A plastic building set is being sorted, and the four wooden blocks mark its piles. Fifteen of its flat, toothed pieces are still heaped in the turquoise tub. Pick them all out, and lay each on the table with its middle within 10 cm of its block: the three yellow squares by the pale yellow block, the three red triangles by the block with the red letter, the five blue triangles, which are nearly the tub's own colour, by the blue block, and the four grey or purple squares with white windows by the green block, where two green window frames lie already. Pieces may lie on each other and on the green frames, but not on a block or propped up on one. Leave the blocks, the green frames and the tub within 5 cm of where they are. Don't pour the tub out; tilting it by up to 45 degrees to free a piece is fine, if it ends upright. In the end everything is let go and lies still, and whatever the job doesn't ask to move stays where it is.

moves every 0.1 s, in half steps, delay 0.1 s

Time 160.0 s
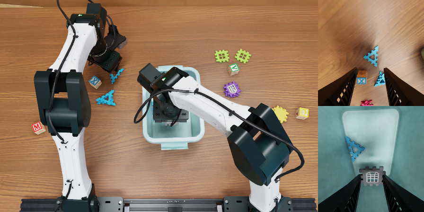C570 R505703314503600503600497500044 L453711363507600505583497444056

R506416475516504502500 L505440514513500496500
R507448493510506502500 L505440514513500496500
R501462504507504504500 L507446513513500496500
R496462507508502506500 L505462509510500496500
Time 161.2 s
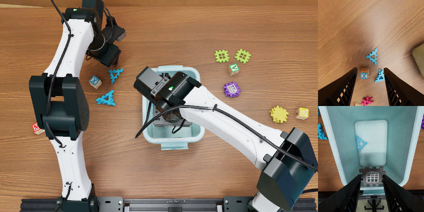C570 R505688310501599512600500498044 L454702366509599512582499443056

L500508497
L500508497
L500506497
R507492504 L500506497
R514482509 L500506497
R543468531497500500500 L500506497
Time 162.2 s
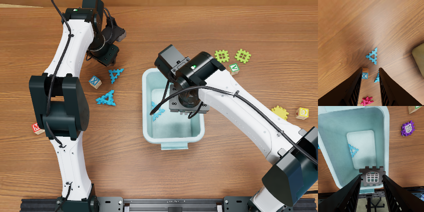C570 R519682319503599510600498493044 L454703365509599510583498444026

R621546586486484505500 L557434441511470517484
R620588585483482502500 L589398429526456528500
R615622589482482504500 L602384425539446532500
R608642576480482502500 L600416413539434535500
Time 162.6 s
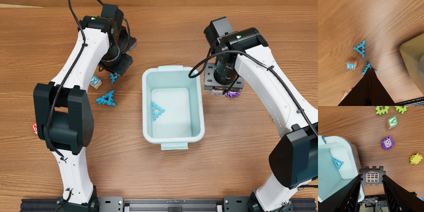C570 R543687335502600507600498491044 L466697352500599511588505452000

R602646563479484504500 L590450412539426538500
R571636540482484504500 L581474417539420535500
R546624525486486505500 L580478427544420532500
R518596510490488507500 L556508446543430528500
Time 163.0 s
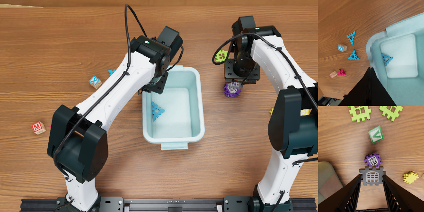C570 R560706347504600501600497493044 L486689334478595521594527477000

R503584494488490508500 L540544464540440525500
R498570483487492507500 L516578485529456519500
R496560479486494505500 L496594493521470516500
R495550477486496505500 L490590504517482509500
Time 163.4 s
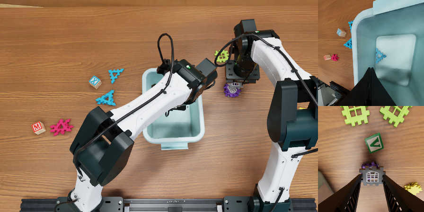C570 R562713350503600502600497497044 L495697326463589526593538504000

R495546480489498505500 L490582507514490509500
R496546482489498505500 L494560506510496507500
R496546482489498505500 L496546507508498509500
R496544482489498505500 L500526508510500507500
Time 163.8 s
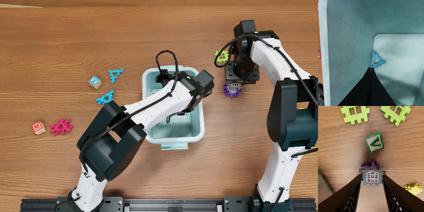C570 R562713349503600502600497497044 L494709326461588527592537512000

R496538482489498505500 L501514510508500506500
R497522489493498504500 L498508507507500507500
R499506499 L498508507507500507500
L498508507507500507500
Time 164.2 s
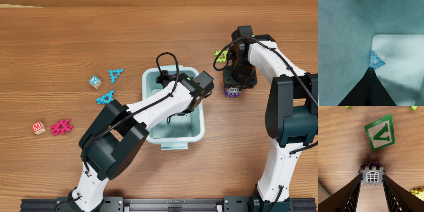C570 R561719347501600496600499499044 L495711327461588527592537512000

L498506507507500507500
L498506507507500507500
L498506507507500507500
L500504506507500504500
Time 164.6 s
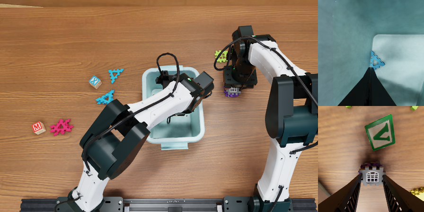C570 R561719347500600496600500499044 L494712327460587528591538513000

L501500507506500503500
L498498504
hold
hold
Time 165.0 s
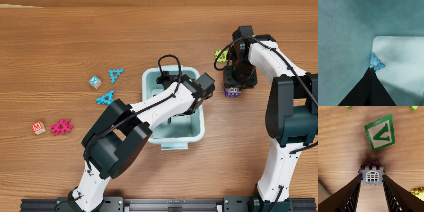C570 R561719347500600496600500499044 L495712328459586530591539514000

hold
hold
R501500501501500499516 L507484504500506497500
R501498501501500499516 L514470512500510494500
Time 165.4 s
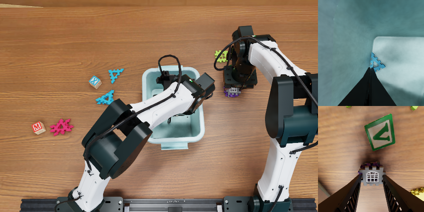C570 R561719347500600496600500499047 L494712328458586530591539514000

R500498500500500500509 L515438510492530491500
L517408509482550487500
R498484510503500500500 L515396505471572484500
R498470518506500500500 L517394506464586479500
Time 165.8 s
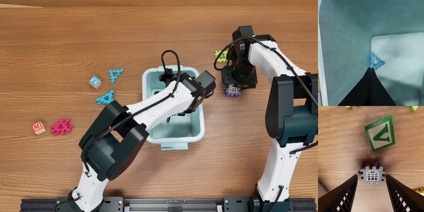C570 R561719347500600497600500499058 L496705328465589530592538494000

R498442518506500500500 L515424505459596481514
R498420510 L514456498455602482506
R498404504 L517472492454606480500
R498388504507500502500 L519474491454606478500
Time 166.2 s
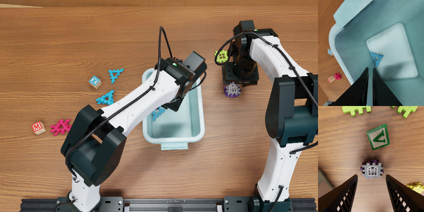C570 R561713347500600494600500499058 L496699329480595522584529454006

R500396508511500500500 L523472492455608476500
R498410513514500500500 L524478491455608476500
R500436508511500500500 L524508491454608475500
R500454506508500500500 L523530492454606475500
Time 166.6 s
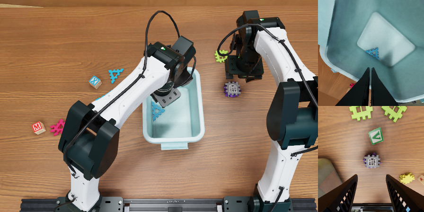C570 R561703347500600494600500499058 L496696329492600506553509416003

R500462506508500500500 L519552491458592476500
R500462506508500500500 L519562491464580476500
R500464506508500500500 L513560485472558480500
R500464506510500502500 L509552483479540481500
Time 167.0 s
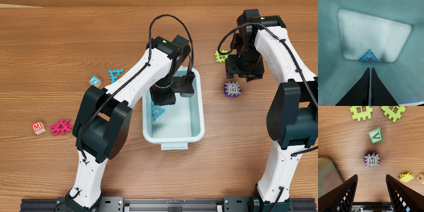C570 R561702347500600493600500499058 L497707328495599486514486402003

R500468506508500500500 L507530487488522484500
R500474503507500502500 L505518487489512488500
R500486503 L503510489490506490500
L503508492492504488500
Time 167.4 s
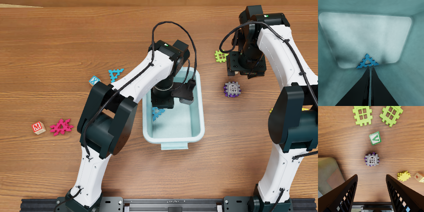C570 R561698348500600498600500499058 L497712327495598482502482402003

L503506492492502488500
R499504499 L503504492490502490500
R499504499 L503502492492502491500
R500504497 L504502493493502490500
